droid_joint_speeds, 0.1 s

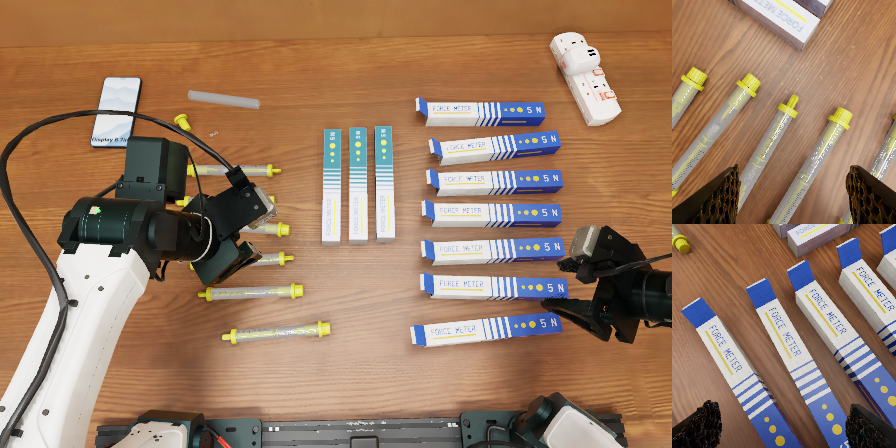R joints -38 73 58 -85 -40 -101, 192 -264 185, 29 59 -75, 86 -50 -6, 60. L joints -6 78 62 -59 22 49, 271 160 163, 21 -40 -90, -84 -53 4, 51. Camera 68 26 801, 34 0 -94, -3 -100 -1

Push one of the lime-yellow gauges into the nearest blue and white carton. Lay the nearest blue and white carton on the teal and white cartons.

[0.16, -0.09, 0.07, -0.04, 0.30, -0.38, 0.40, -0.31, 0.42, 0.50, -0.37, -0.33, 0.21, 0.50]
